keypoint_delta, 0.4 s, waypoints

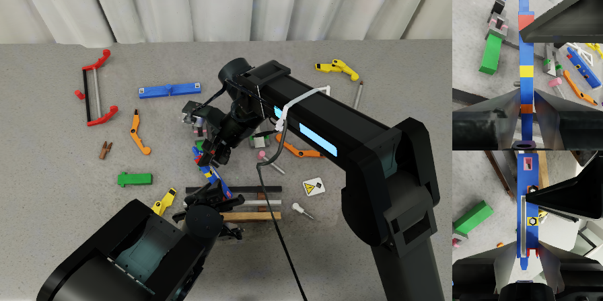R -45 629 235, -59 76 -29, -25 -51 -82, 27. L -22 667 193, 22 50 84, 83 -55 11, 14. Camera 761, 0 93 38, 100 0 0

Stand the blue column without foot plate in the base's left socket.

R499500500495486477508514522 L501499500510495501490508498
